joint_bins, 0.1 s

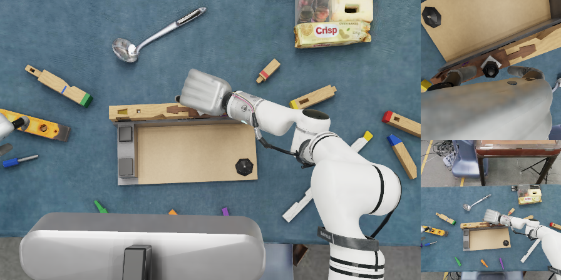R joints 88 -83 -18 -64 -92 43 16, 462 -23 134, -2 1 -100, 34 94 0, 51, tips 2 93 126, -9 136 149, -17 78 93, -35 75 87, -51 83 81. L joints -33 -49 4 -70 119 68 -26, 373 368 213, -1 -28 -96, 75 -64 18, 39, tips -1 87 124, 19 122 151, 18 80 75, 34 84 73, 51 87 68. Camera 226 -42 1136, 15 0 -99, 0 -100 0

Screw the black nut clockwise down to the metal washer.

127 123 124 142 119 137 137 100 128 128 128 128 128 128 128 128 128 128 128 128 128 128 128 128 128 128 128 128 128 128 106 128 128 128 128 128 128 128 128 128 128 128 128 128 128 128
